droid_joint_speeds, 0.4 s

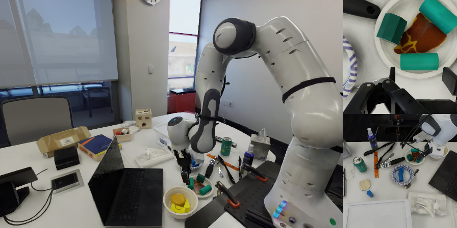R joints 4 40 4 -134 -52 159 14, 405 56 57, -10 -26 -96, -67 73 -13, 70. Camera -69 565 673, 73 -58 -36, -61 -79 3

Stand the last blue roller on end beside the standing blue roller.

[-0.58, 0.04, 0.23, 0.10, 0.48, 0.05, -0.45, 0.48]
